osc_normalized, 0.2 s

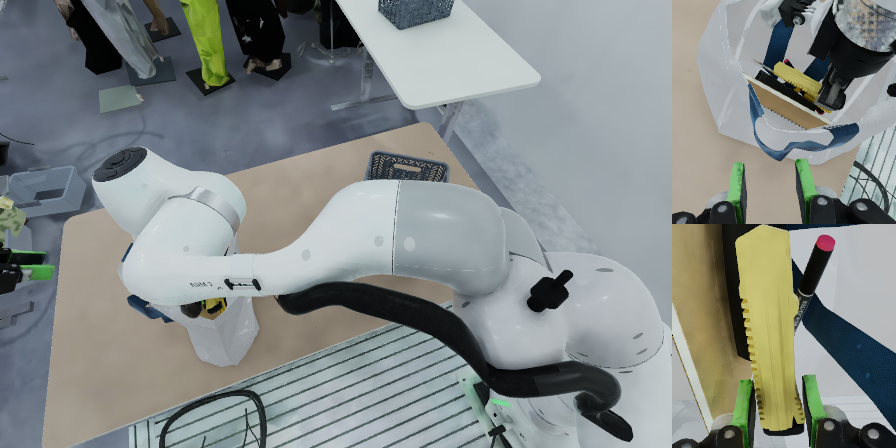R 418 197 147, -12 5 -99, 0 -100 -5, 29. L 467 381 339, 17 -57 -81, -85 -51 17, 33. Camera 133 20 774, 48 -17 -86, -35 -94 -1

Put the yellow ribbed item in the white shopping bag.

[-0.002, 0.003, -0.036, 0.013, 0.018, 0.000, 1.00, 0.000, 0.000, 0.000, 0.000, 0.000, 0.000, 0.20]
